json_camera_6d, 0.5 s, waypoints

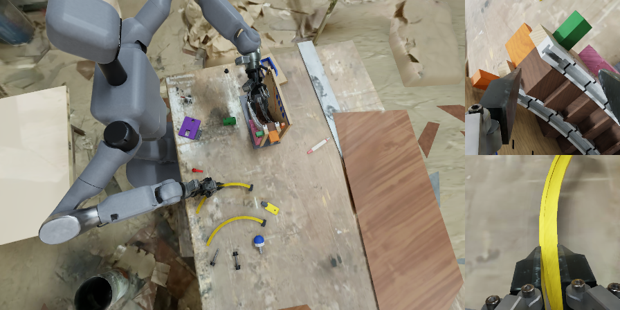R -48 157 1050, 70 2 72, 29 91 -31, 13. L 130 -198 945, 22 94 27, -75 -2 67, 57. Camera 1088, 1 -26 -96
{"right": {"position": [-0.048, 0.157, 1.050], "rotation": [0.655, -0.425, -0.624, 0.293, 0.905, -0.308], "gripper": 0.013}, "left": {"position": [0.130, -0.198, 0.945], "rotation": [-0.630, 0.350, -0.694, -0.746, -0.020, 0.666], "gripper": 0.057}}

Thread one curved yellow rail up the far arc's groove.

{"right": {"position": [-0.041, 0.088, 1.064], "rotation": [0.539, -0.594, -0.597, 0.519, 0.793, -0.319], "gripper": 0.000}, "left": {"position": [0.073, -0.162, 0.985], "rotation": [-0.623, 0.360, -0.695, -0.781, -0.228, 0.582], "gripper": 0.056}}
